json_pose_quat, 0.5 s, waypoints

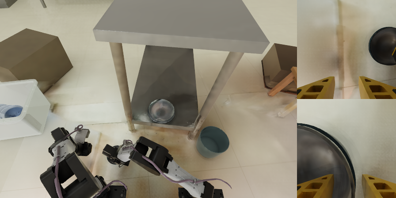R 217 186 49, 29 8 -95, -27 -95 -16, 31. L 207 368 229, 36 -2 -93, -3 -100 1, 26. Camera -75 19 1036, 62 2 -79, 3 -100 0
{"right": {"position": [0.217, 0.186, 0.049], "rotation": [0.061, -0.978, 0.145, -0.139], "gripper": 0.031}, "left": {"position": [0.207, 0.368, 0.229], "rotation": [0.009, 0.983, -0.016, 0.182], "gripper": 0.026}}

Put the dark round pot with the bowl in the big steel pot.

{"right": {"position": [0.218, 0.182, 0.082], "rotation": [0.061, -0.977, 0.147, -0.141], "gripper": 0.000}, "left": {"rotation": [0.010, 0.983, -0.016, 0.183], "gripper": 0.027}}
